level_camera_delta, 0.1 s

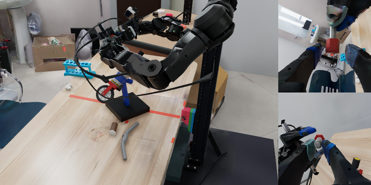R -90 440 1125, -87 -7 -49, -36 78 52, 9. L -113 448 1093, -7 9 99, 47 88 -5, 34. Camera 776, 0 55 84, 100 0 0

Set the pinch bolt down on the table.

R500500500500500500491 L499500503500501502466
